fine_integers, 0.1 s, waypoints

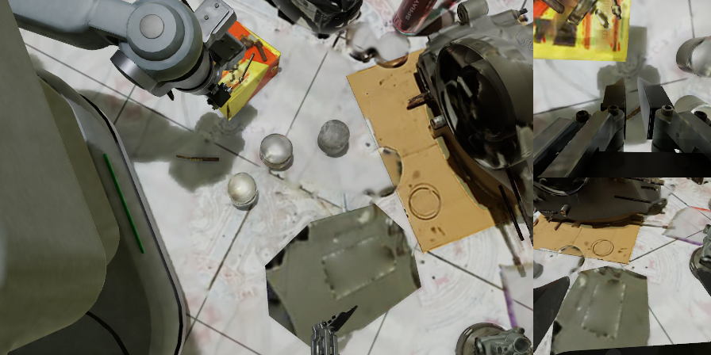R 299 -316 241, 78 23 -58, 26 -97 -4, 101. L 231 120 133, 16 1 -99, 42 -90 6, 12. Camera 193 -166 1018, 6 15 -99, 92 -40 0
29850,-31641,24070,-26415,-3163,-13570,10140,23085,12020,13265,30286,6803,2389,1189

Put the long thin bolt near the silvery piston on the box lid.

29851,-31642,24071,-26415,-3163,-13571,10140,18658,8745,12697,30744,3081,1950,2503
